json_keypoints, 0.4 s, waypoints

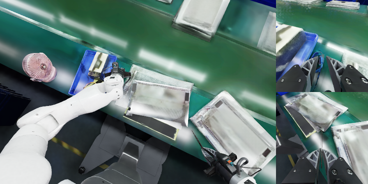R 247 -302 96, 32 42 -85, 79 -61 0, 4. L 476 285 32, 64 33 -69, 46 -89 0, 23. Camera 221 33 723, 24 12 -96, 42 -91 0
{"right": {"points": [208.9, -351.9, 198.2, 237.8, -294.4, 96.2, 257.1, -309.2, 96.2]}, "left": {"points": [398.8, 245.5, 115.0, 485.6, 266.2, 31.9, 465.7, 304.6, 31.9]}}

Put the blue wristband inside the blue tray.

{"right": {"points": [209.7, -352.1, 198.4, 239.8, -295.6, 96.4, 255.8, -307.6, 96.4]}, "left": {"points": [399.1, 245.8, 107.9, 486.7, 264.7, 25.1, 466.5, 304.2, 24.6]}}
